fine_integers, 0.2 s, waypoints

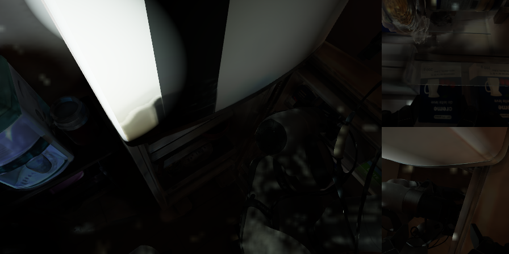R 276 -456 499, -14 64 -75, 42 -65 -63, 89. L 243 -445 302, 22 -82 -53, 96 26 0, 60. Camera 16 62 906, 46 -16 -87, -33 -95 0
27632,-45617,49861,-23518,-5883,-305,8918,24290,-44491,30185,13499,17711,-7548,5985

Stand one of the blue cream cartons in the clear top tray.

27688,-45661,49837,-23530,-5879,-294,8920,24207,-44574,30134,13557,17674,-7501,7775
